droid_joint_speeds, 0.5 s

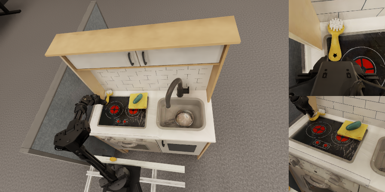R joints 34 19 16 -30 34 60, 352 184 63, 48 -3 -88, -7 -100 -1, 33. Camera 10 -251 764, 47 24 -85, 15 -97 -19

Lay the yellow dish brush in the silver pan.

[0.00, 0.02, -0.01, 0.00, -0.01, 0.01, 0.39]
